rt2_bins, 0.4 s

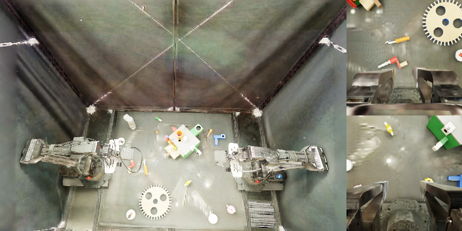R -2 -255 274, 0 29 -96, 100 1 0, 45. L 2 254 275, 0 -29 -96, -100 0 0, 24. Camera -223 0 1250, 44 0 -90, 2 -100 1

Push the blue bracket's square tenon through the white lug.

0 174 123 83 96 137 49 88 128 128 128 128 128 128 149
